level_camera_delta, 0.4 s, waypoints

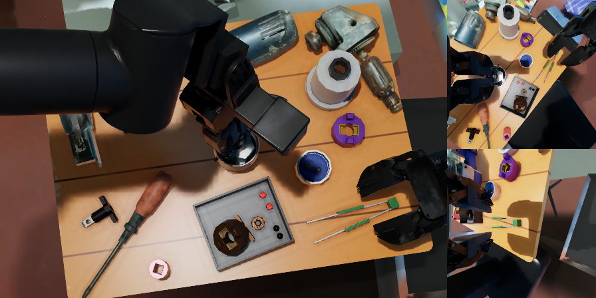R 223 961 97, -47 87 -17, 34 0 -94, 43. L 19 872 196, 17 97 -14, -65 0 -76, 7. Camera 1016, 0 98 19, 100 0 0

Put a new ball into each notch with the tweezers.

R500500500500500500501 L500511499500500500493
